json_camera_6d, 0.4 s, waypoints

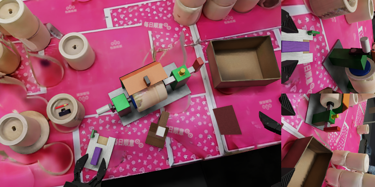R 438 27 802, -50 -48 72, 78 -60 15, 108. L -183 263 926, 22 -62 75, 96 25 -7, 61. Camera 1021, 0 -25 -97
{"right": {"position": [0.438, 0.027, 0.802], "rotation": [-0.364, -0.635, -0.682, 0.783, -0.605, 0.145], "gripper": 0.108}, "left": {"position": [-0.183, 0.263, 0.926], "rotation": [0.149, -0.740, -0.656, 0.965, 0.254, -0.068], "gripper": 0.061}}

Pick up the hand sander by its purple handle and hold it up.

{"right": {"position": [0.438, 0.027, 0.802], "rotation": [-0.364, -0.635, -0.682, 0.783, -0.605, 0.145], "gripper": 0.108}, "left": {"position": [-0.180, 0.258, 0.937], "rotation": [0.148, -0.739, -0.657, 0.965, 0.254, -0.068], "gripper": 0.060}}
